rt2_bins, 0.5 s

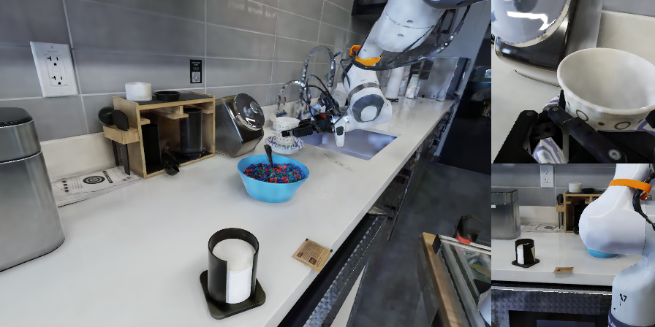R 577 -383 72, 93 22 -31, 23 -97 0, 79. Camera 337 483 311, 37 -84 -39, -90 -42 6

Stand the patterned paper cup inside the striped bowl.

0 129 129 128 128 128 128 26
